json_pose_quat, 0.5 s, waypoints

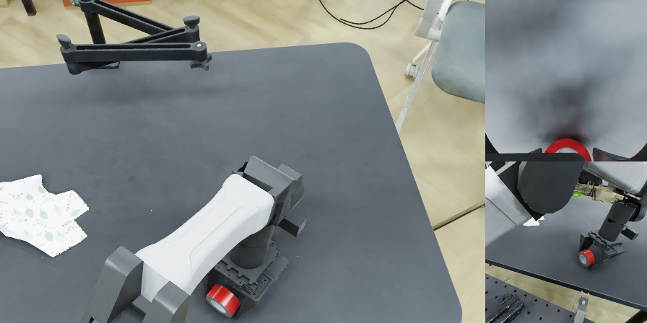R 324 -237 19, -18 14 -97, -59 -81 -1, 60. Camera 55 -266 804, 57 0 -82, -1 -100 0
{"arm": {"position": [0.324, -0.237, 0.019], "rotation": [0.040, -0.945, 0.305, 0.107], "gripper": 0.060}}

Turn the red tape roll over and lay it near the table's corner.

{"arm": {"position": [0.328, -0.239, 0.023], "rotation": [0.037, -0.946, 0.305, 0.102], "gripper": 0.004}}
